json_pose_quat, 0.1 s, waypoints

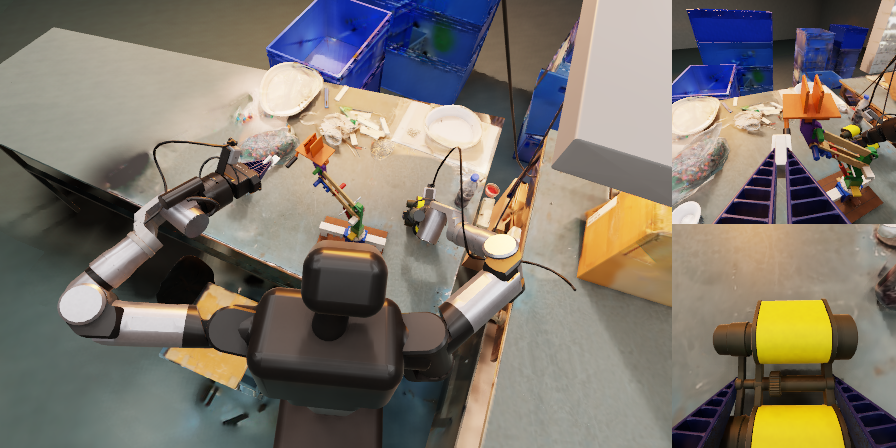R 545 -303 47, 62 -6 -78, -9 -100 1, 89. L 452 210 423, 80 -56 -22, -56 -83 6, 10. Camera -172 -22 1221, 49 3 -87, 8 -100 1
{"right": {"position": [0.545, -0.303, 0.047], "rotation": [0.018, 0.943, -0.040, 0.330], "gripper": 0.089}, "left": {"position": [0.452, 0.210, 0.423], "rotation": [0.205, 0.750, -0.212, 0.591], "gripper": 0.010}}

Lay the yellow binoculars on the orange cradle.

{"right": {"position": [0.546, -0.302, 0.065], "rotation": [0.016, 0.941, -0.040, 0.336], "gripper": 0.048}, "left": {"position": [0.452, 0.209, 0.423], "rotation": [0.205, 0.750, -0.212, 0.592], "gripper": 0.000}}
